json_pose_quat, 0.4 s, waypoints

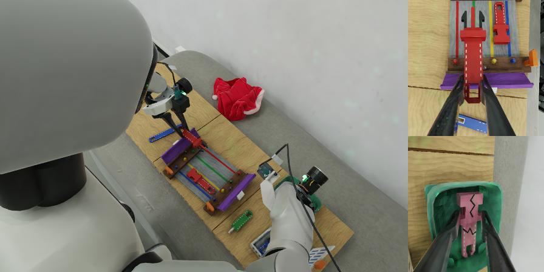R 375 -180 68, 51 21 -83, 86 -13 50, 24. L 295 109 122, 1 -66 -75, -100 -1 0, 17. Camera 22 -224 755, 40 38 -84, 69 -73 0
{"right": {"position": [0.375, -0.180, 0.068], "rotation": [0.101, 0.700, 0.652, 0.272], "gripper": 0.024}, "left": {"position": [0.295, 0.109, 0.122], "rotation": [0.249, 0.666, -0.657, 0.252], "gripper": 0.017}}

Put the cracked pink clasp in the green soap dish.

{"right": {"position": [0.375, -0.178, 0.114], "rotation": [0.101, 0.700, 0.653, 0.272]}, "left": {"gripper": 0.000}}
